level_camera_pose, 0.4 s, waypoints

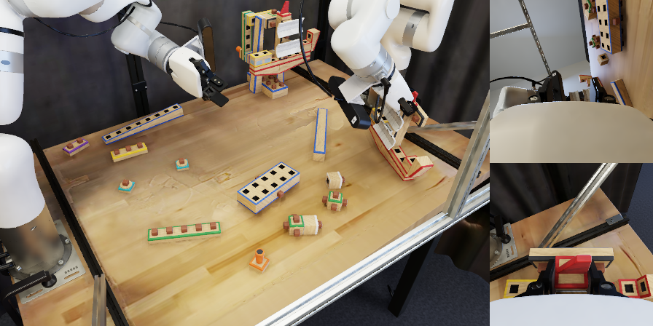R 401 522 855, 66 70 26, 22 15 -96, 31. L -56 511 884, 75 23 -62, 0 94 34, 49. Camera 700, 0 64 77, 100 0 0
R600631464566570526522515404031 L486628471575523438500594534049

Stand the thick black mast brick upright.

R600630464566570526522515404046
